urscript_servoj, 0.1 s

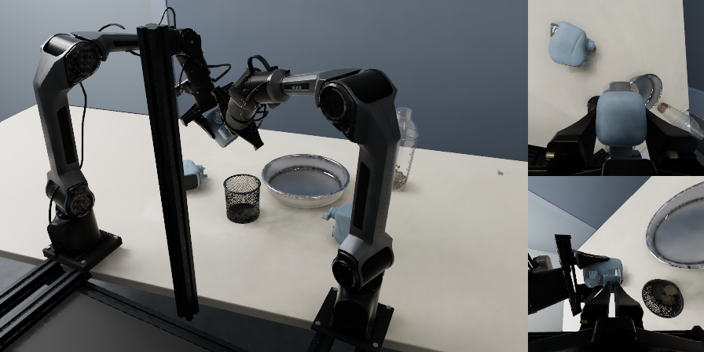R joints 64 94 -70 -29 33 104, 296 59 219, 62 48 -62, -16 -70 -70, 3. L joints -17 98 -81 -9 60 -75, 340 110 195, 27 -25 -93, 77 -53 36, 60. Camera -594 -331 649, 82 28 -50, 33 -94 0
servoj([1.1100, 1.6349, -1.2301, -0.5128, 0.5691, 1.8125]) # right
rq_move(246) # right
servoj([-0.2942, 1.7133, -1.4162, -0.1621, 1.0410, -1.3075]) # left
rq_move(102) # left

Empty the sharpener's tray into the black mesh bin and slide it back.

servoj([1.0985, 1.6853, -1.2472, -0.5117, 0.5346, 1.8110]) # right
rq_move(255) # right
servoj([-0.2956, 1.7159, -1.4222, -0.1686, 1.0584, -1.3042]) # left
rq_move(208) # left
